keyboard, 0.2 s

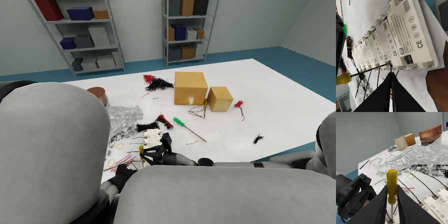R -95 464 208, -97 2 23, 22 37 91, 17. L -126 535 158, 37 73 57, -26 68 -69, 2. Base. Camera 573, 1 73 69, 100 -1 0

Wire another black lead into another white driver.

R> x17 L> d3 r1 s1 q1 j5 x2
